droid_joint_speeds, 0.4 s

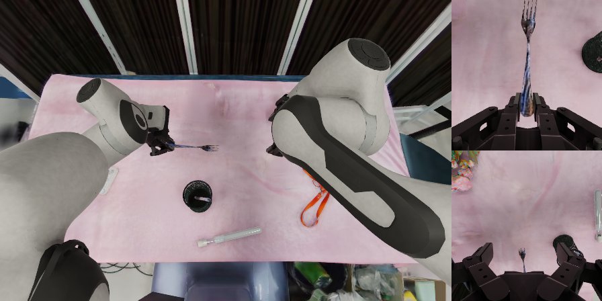R joints -30 21 50 -108 -1 126 60, 594 -33 261, -1 28 -96, -100 -4 0, 85. L joints -7 24 15 -119 -39 136 73, 580 279 101, 5 -33 -94, -99 -16 1, 16. Camera 303 38 867, 35 6 -93, 17 -99 -1

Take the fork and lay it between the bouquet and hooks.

[0.00, 0.00, 0.00, 0.00, 0.00, 0.00, 0.00, 0.00, 0.05, 0.17, -0.06, 0.04, -0.11, 0.10, 0.12, 1.00]
